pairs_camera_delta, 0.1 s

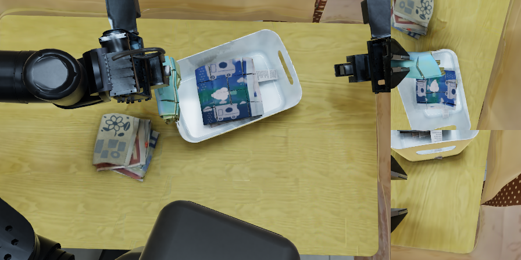R 335 -133 1010, -10 -8 99, 99 -14 8, 38. L -72 -96 879, 18 -1 98, 97 -17 -18, 9. Camera 1168, 0 -16 -99

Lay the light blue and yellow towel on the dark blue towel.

R: position x=+1 y=+1 z=+0 rotation rx=+0.0 ry=-0.1 rz=+0.1 grip=+1 | L: position x=+3 y=-1 z=+0 grip=-9
